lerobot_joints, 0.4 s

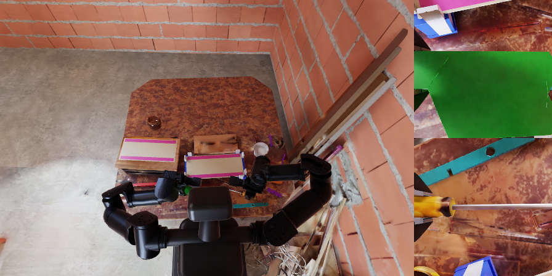R joints -97 -59 121 -135 -94 68 -19, 246 -238 56, 0 0 -100, 94 -35 0, 25. L joints -41 50 -74 -144 -38 75 -94, 276 126 101, -5 -17 -98, -98 21 1, 40. Camera -90 4 1328, 49 -1 -87, -4 -100 -1
{"right_j1.pos": -96.8, "right_j2.pos": -58.8, "right_j3.pos": 120.6, "right_j4.pos": -134.6, "right_j5.pos": -93.9, "right_j6.pos": 68.0, "right_j7.pos": -19.3, "right_grip.pos": 23, "left_j1.pos": -41.1, "left_j2.pos": 49.9, "left_j3.pos": -74.2, "left_j4.pos": -144.3, "left_j5.pos": -38.5, "left_j6.pos": 74.9, "left_j7.pos": -94.2, "left_grip.pos": 37}

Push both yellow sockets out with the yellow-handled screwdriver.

{"right_j1.pos": -96.8, "right_j2.pos": -58.8, "right_j3.pos": 120.6, "right_j4.pos": -134.6, "right_j5.pos": -93.9, "right_j6.pos": 68.0, "right_j7.pos": -19.3, "right_grip.pos": 0, "left_j1.pos": -49.3, "left_j2.pos": 50.6, "left_j3.pos": -77.6, "left_j4.pos": -147.7, "left_j5.pos": -33.9, "left_j6.pos": 79.7, "left_j7.pos": -94.4, "left_grip.pos": 0}
